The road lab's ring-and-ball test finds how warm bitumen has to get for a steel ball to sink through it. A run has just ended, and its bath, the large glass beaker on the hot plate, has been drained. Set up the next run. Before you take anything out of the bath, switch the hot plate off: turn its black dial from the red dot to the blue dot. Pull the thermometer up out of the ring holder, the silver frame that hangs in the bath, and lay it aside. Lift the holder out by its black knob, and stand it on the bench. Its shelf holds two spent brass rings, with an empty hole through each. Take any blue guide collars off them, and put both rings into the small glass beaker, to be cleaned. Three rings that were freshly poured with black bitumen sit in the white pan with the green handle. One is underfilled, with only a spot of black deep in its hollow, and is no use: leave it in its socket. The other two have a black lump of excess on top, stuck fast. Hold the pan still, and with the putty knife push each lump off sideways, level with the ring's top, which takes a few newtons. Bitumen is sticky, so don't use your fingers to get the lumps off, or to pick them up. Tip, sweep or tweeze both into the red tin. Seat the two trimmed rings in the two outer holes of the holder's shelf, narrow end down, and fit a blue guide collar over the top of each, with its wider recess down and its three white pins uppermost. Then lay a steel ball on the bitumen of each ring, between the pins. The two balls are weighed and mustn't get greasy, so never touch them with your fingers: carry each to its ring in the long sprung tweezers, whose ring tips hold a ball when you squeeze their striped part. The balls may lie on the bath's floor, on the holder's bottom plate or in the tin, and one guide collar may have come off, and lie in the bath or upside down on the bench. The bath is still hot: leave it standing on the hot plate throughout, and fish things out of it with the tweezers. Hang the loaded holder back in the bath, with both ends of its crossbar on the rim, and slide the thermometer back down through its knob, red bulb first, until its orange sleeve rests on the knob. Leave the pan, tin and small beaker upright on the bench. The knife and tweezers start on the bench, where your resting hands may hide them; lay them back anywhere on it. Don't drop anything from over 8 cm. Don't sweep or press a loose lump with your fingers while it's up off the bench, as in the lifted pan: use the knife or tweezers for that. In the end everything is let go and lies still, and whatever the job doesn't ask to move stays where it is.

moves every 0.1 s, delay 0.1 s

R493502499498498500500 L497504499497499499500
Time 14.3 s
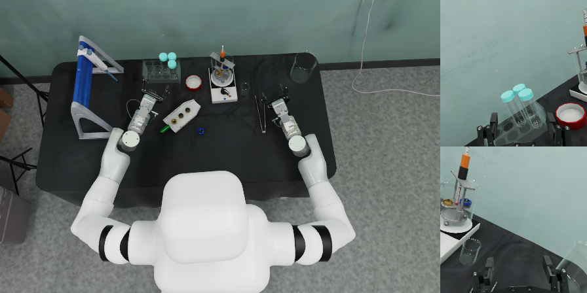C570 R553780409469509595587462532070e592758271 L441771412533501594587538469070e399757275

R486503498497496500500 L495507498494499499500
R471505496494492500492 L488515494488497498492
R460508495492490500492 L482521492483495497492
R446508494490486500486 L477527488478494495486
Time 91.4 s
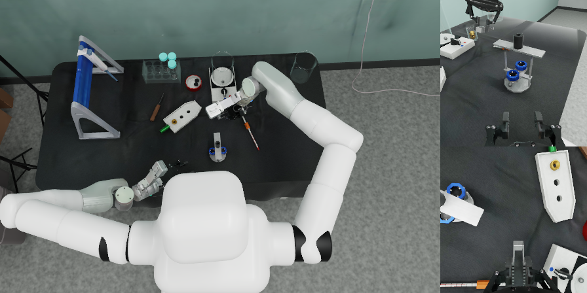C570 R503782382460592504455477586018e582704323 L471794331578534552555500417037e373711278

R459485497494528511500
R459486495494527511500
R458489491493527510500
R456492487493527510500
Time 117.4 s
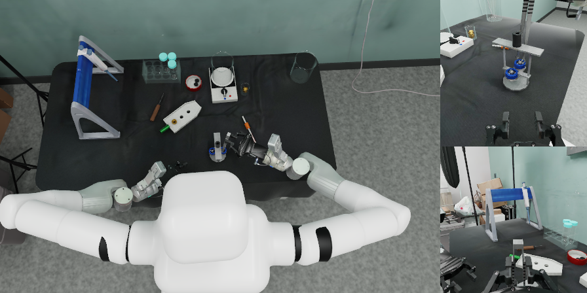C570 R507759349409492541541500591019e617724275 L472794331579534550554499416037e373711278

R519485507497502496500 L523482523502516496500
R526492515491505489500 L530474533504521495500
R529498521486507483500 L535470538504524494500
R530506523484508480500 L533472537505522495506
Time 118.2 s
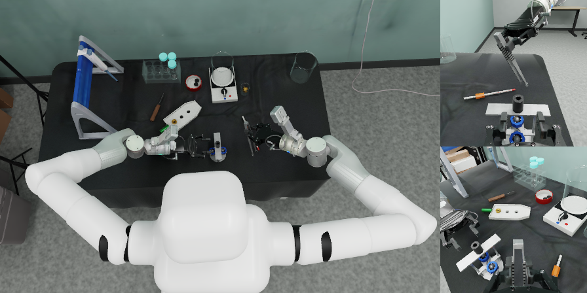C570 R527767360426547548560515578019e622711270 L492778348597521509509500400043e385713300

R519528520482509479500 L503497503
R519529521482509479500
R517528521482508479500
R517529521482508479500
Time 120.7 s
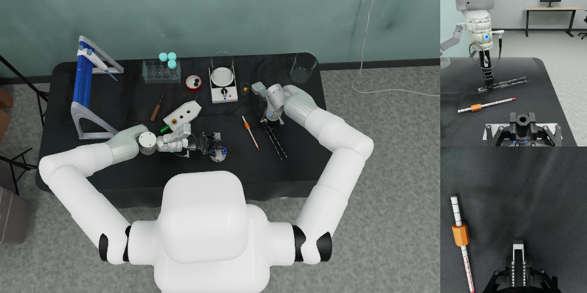C570 R550808377500600500590500543018e588704320 L502779350598521506506501400018e390716306

R501500499500500499518 L499494501
R500500499499500500518 L499486501
R499500499499500500513 L498480507500498500490
Re493489504 L498478513500495499490
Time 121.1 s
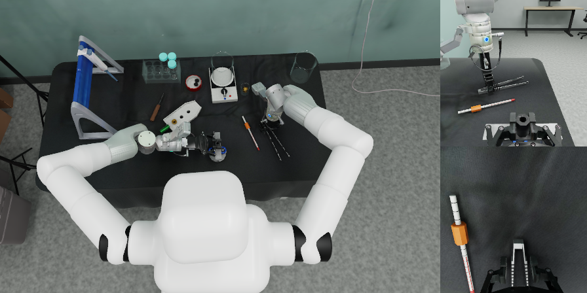C570 R551808377501600499590500543034e587702320 L502777350597521507507500400018e389714306

R499493500e495483503 L497477526500491499490
R501483502 L496477535500488500490
R494477502 L494472547501484500490
R488475502 L493468553501482499490e497497497
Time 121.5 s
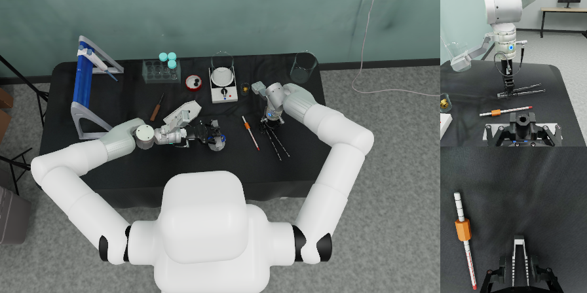C570 R550804376501600498590500543036e585697322 L500767364595522524524500403018e388711305

R475478505 L493466557501481499490e499499499
R463481508500501500500e473486511 L493466557500480499490
R458495508e464496514 L494466556500480499490
R462507509500500499500 L495464557501481499490
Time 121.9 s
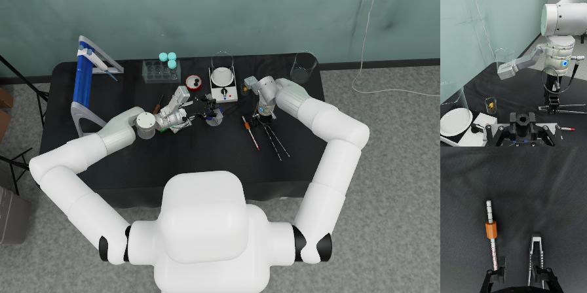C570 R540798378501600498591500541036e580694324 L498757385586522547548499412018e388710306

R471513504 L495465558501481500490
R479512502 L494465558501480500490
R490507502 L496467552502482499490e517501516
R495502501 L497470546502485499490e518503516
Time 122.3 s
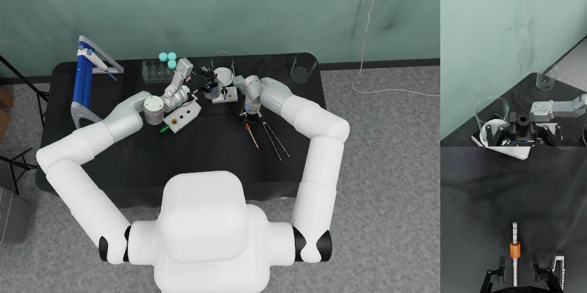C570 R530802380502600497591500541036e570696327 L495744408569522569571500429018e394707311

L497482540500488499490
L498491536500489499490
L506497534500493500490
R498499500 L516501532
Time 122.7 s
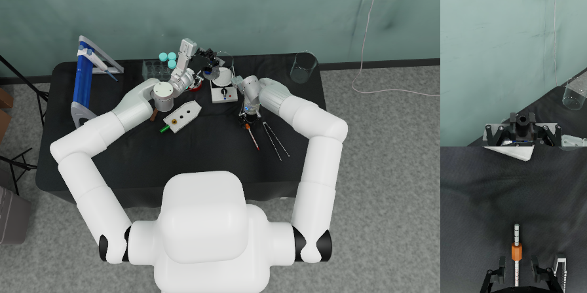C570 R530802380502600497591500541036e570697327 L495738424556521580582500443018e402708317

L520502533
L521502535
L516502527
L510502518
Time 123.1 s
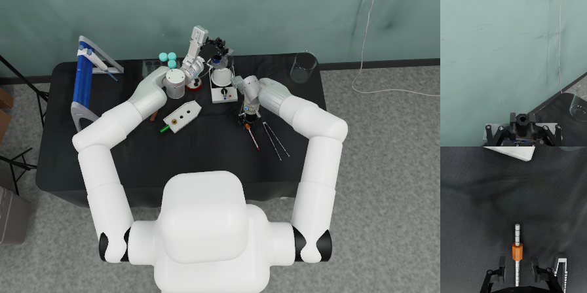C570 R530802380501600497591500541036e569697327 L503739436556521580582501443018e415710324

L503501509
L500500503
Le500505499
Le500505499
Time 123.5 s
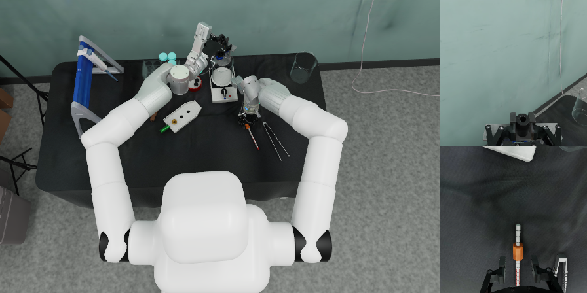C570 R530802380501600497591500541036e569697327 L505739439555521581582501443018e420710326

hold
hold
L498500501
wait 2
R500507502500501500500 L499504501501500499490
R499514504 L499509502502501499490
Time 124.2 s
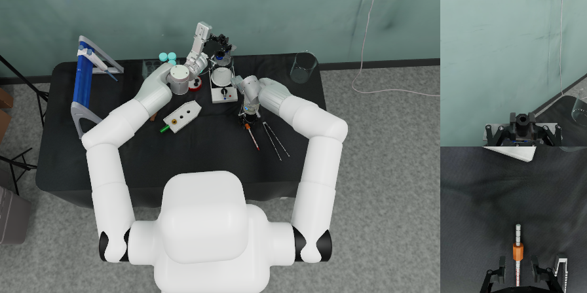C570 R530802381501600498591500540036e569698328 L505740439556520581582500443018e420712325

R498518502499501500500 L500518501
R497518500 L500524500
R498511499499500500472 L501527499
R499505498500500500472 L501528500
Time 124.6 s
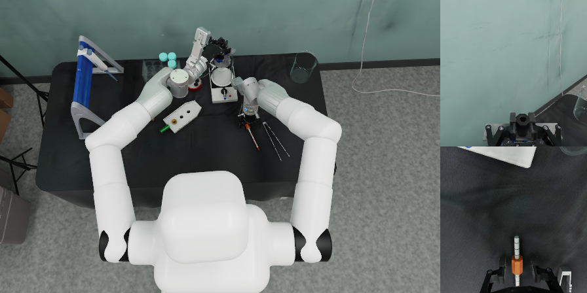C570 R529808382501600497592500539031e567701328 L505746440556519581582500443018e421715325

R499501499500500500482 L501528500
R500501499500500500495 L500528499
R500493500500500500494 L501527499
R500486500500500500494 L501527499
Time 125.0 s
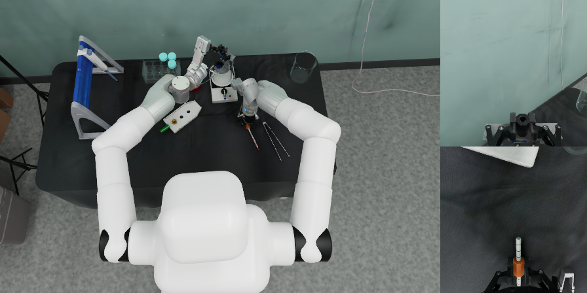C570 R529808381501600497592500539014e568700328 L505757440556519581582500443018e425721325

R498477508505500502490 L501525499
R495472514510499505490 L500523500
R490462523517499509490e536485490 L501517500
R487455530523499512490e543489485 L501513500
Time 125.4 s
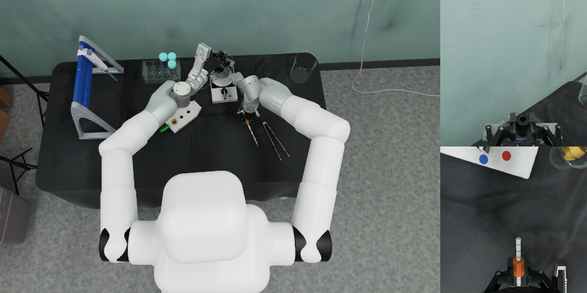C570 R527797387496599511591499541014e575695325 L505766440556519580582500443018e428725324

R483449533526499515490 L501507499500500500525
R483447534527498515490 L501503499500500500525
R482446534528498515490 L501501500500500500521
R483447534528498515490 L501501499500500500506
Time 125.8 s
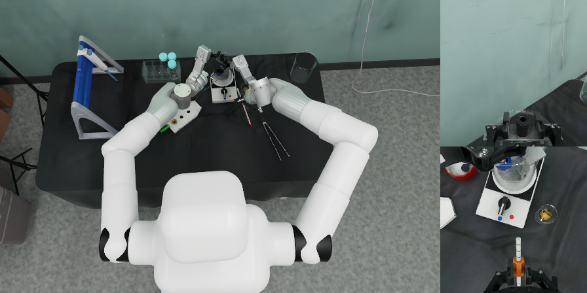C570 R520778401478587545591501542014e587692320 L505767440556519581582500443038e428726324

R483448533527498515490e521511488 L497501494
R484448534527498515490e516516491 L494500488
R483451533526498516490 L483500480500499500500
R484453532526498515490 L477499474e459502485
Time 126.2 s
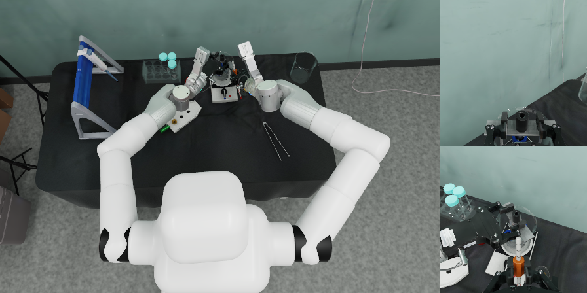C570 R513755416461555574589501546014e594695316 L503766437556518581582500443041e423725323

R485455532526499514490 L463499473501495500500e455503479
R485459530524499513490 L454498475501491498500
R483473527517498509490 L454499476501492498500
R484485527511499506490 L456500478502492499500
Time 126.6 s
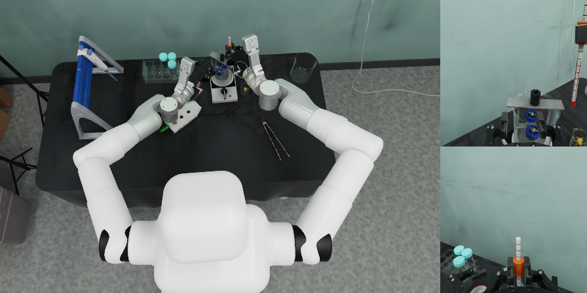C570 R508735429453516587588500547014e592701318 L487764428549516586587500451041e407725316

R485496523505500503490e477516511 L468502484501494499500
R486504519e480514509 L481504488500497499500
R492506510 L492503493
R496504503 L497504497
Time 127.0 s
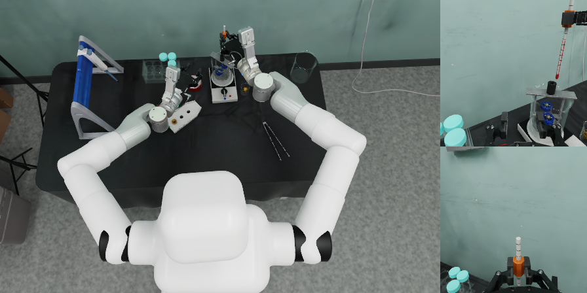C570 R503732438453508588588500548014e584705322 L476764423543513590590500457041e399725310

R499502500 L500504498
R499502499 L500503499
R499502499 L500503499
R499502499 L500503499
R499502500 L500503499
R499502500 L500503499
L500503499
R499502499 L500502499
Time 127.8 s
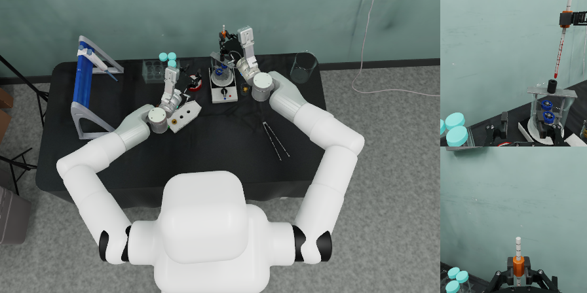C570 R503733439453508588588500547014e583706322 L476764423543513590590500457041e398725310

R499502499
hold
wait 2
R498503501
R497506502
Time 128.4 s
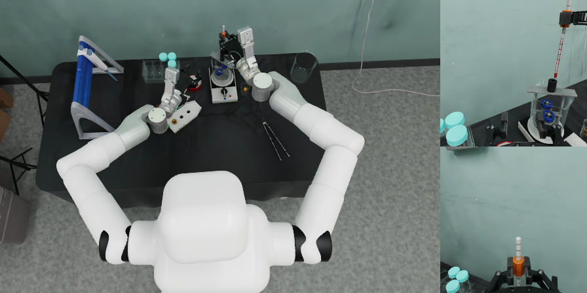C570 R503733439452508588588500548014e583706322 L476764423543513590590500457041e398725310

R498509502
R500511501
R501512500
R500511500
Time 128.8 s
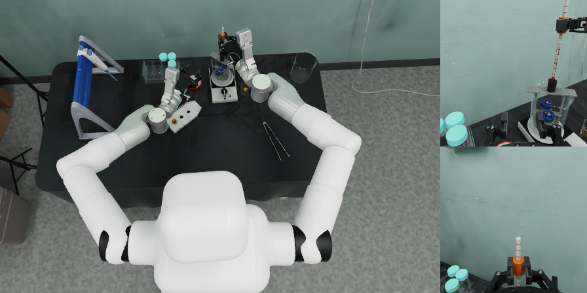C570 R502736439452508588588501548014e582708323 L476764422543513590590500457041e398725310

R499507500
R500503500
hold
hold
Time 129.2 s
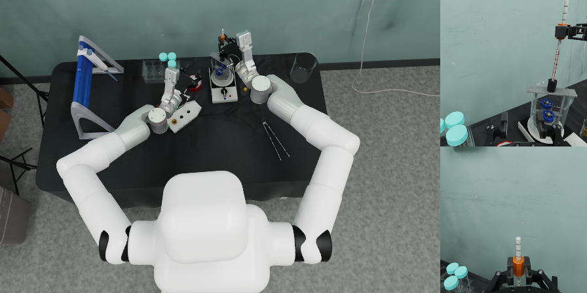C570 R502738439452508588588501548014e581709323 L476764422543513590590500457041e398725310

R500508500
R500515500
R500526500
R500531500
R500535500
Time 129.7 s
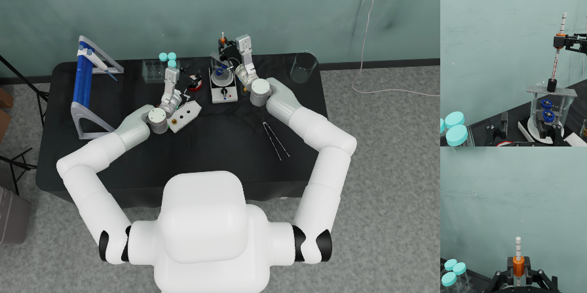C570 R502744439452507588588500548014e580712323 L476764422543513590590500457041e398725310

R499535500
R499531500
R500527499
R500520499
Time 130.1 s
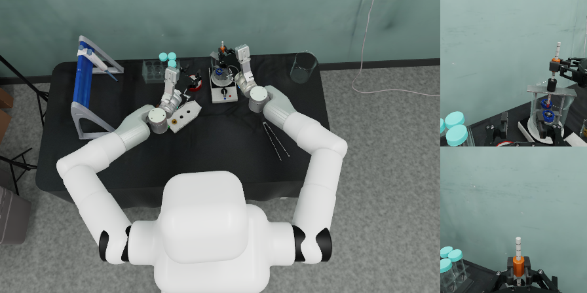C570 R502757439452508588588500548014e576718323 L476764422543513590590500457041e398725310

R500515500
R499508500500500500527
R500503500500500500527e500506498
R500501500500500500521
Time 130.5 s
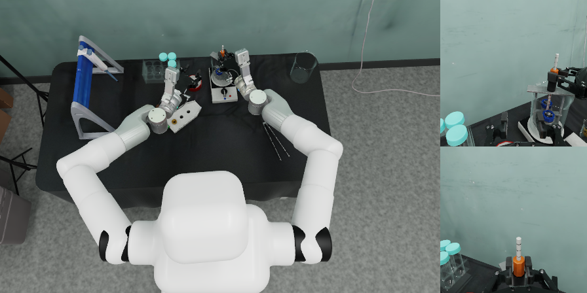C570 R502761439452508587588500548026e574721323 L476764422543513590590500457041e398725310

R502501501500501501505
R506500493
R510498486
R518497472
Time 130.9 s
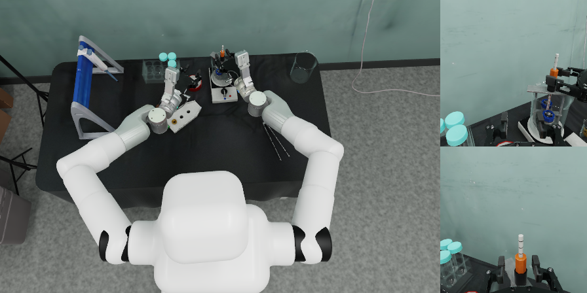C570 R502761437452508588588501548039e577721321 L476764422543513590590500457041e398725310

R526496462
R523497467
R517498477
R508498489
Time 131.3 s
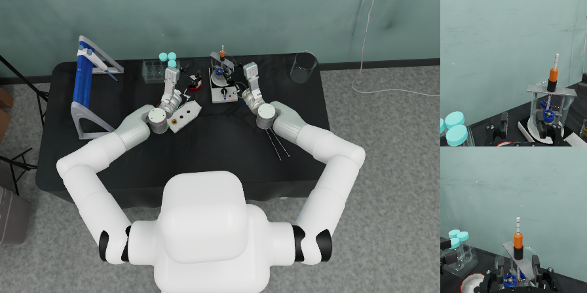C570 R510760423452508588588501548039e590718316 L476764422543513590590500457041e398725310

R504499497
R502499501
R502499501
hold
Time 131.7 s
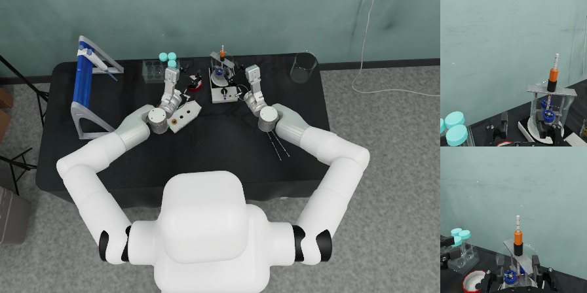C570 R510760422452508588588501548039e592718315 L476764422543513590590500457041e398725310

hold
hold
hold
hold
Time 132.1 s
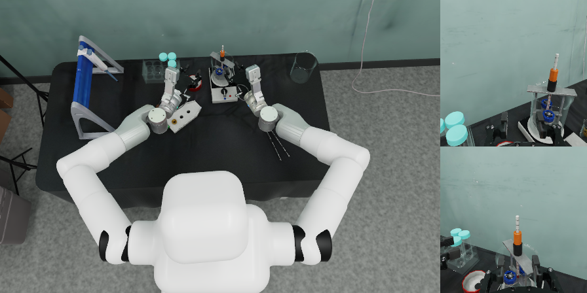C570 R511760423452508588588501548039e592718315 L476764422543513590590500457041e398725310

hold
hold
hold
hold
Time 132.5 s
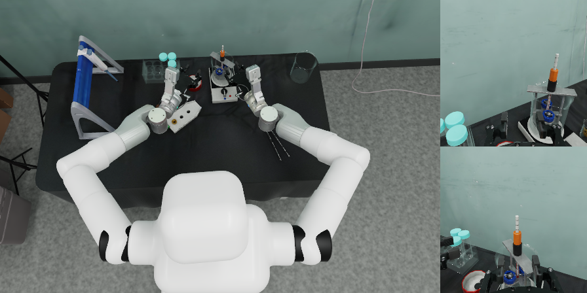C570 R511760423452508588588501548039e592718315 L476764422543513590590500457041e398725310

hold
hold
hold
hold
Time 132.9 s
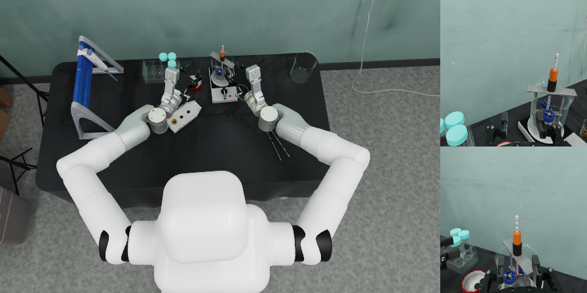C570 R511760423453508588588501548039e592718315 L476765422543513590590500457041e398725310

done
